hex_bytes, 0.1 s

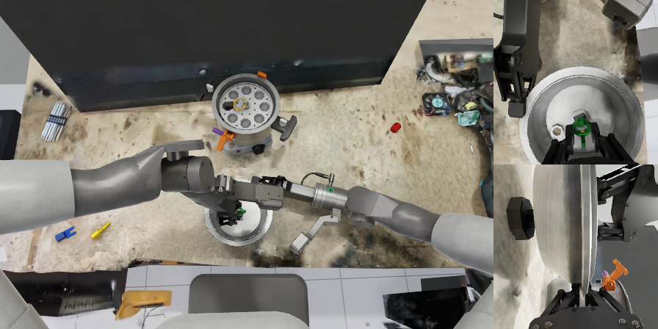R 16 784 244, -97 0 25, 0 -100 1, 5. L -25 776 172, 30 95 -3, -8 0 -100, 23. Camera 849, 0 94 34, 100 0 0

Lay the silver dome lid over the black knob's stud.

800800800800800800FFF7FC80980F7F98067F8FFF
